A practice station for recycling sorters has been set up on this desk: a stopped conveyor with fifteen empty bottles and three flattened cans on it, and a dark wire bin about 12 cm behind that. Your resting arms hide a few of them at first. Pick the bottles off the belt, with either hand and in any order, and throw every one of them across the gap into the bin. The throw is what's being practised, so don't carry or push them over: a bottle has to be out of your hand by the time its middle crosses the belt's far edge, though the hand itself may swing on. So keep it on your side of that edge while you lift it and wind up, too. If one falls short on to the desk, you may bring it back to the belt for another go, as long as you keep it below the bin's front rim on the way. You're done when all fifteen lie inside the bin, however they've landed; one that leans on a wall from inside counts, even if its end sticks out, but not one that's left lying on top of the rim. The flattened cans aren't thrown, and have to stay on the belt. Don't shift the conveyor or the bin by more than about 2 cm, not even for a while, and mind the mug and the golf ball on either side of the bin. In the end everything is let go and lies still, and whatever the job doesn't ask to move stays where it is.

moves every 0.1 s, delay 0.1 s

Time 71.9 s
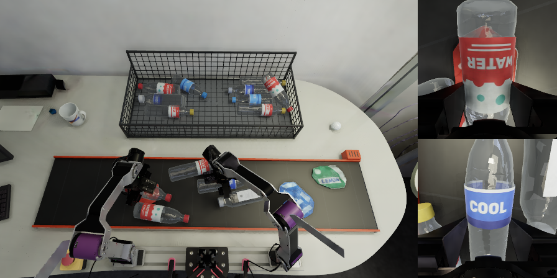C563 R515748321499600500515500401048 L433745312500600501532499595051

R500501501501500500460 L500477500500500500460
R501489501501500500460 L501458502504499499490
R502477501500500500460 L502444507510499498490
R505459501504501500490 L503443509517498497490
R503444506511501502490 L503449509521498496490
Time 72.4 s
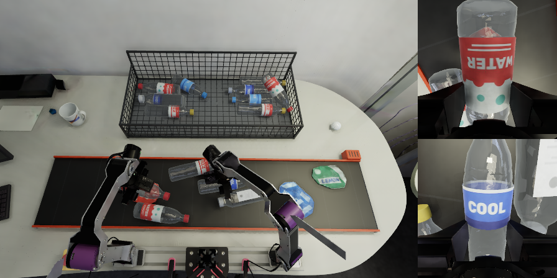C563 R516743319500600499515499401049 L433729313501600508531492595051

R506441507518501503490 L503454506522498496490
R507444506522501503490 L504455505521497496490
R509447503523501503490 L504454506522497496490
R510449501523501502490 L504454506522498496490
R511450501523501502490 L504454505522498496490
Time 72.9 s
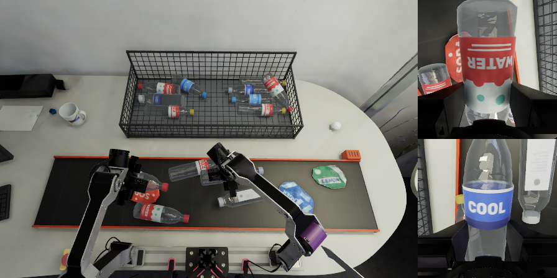C563 R520718322498595530512530405049 L434709315505592540525461588051

R512450501523500503490 L504454505522498496490
R513450502523501503490 L505453506522498496490
R514450501523501503490 L504453505522498497490
R514450501523501502490 L505454505522498497490
R515451501523501502490 L505454504521498496490
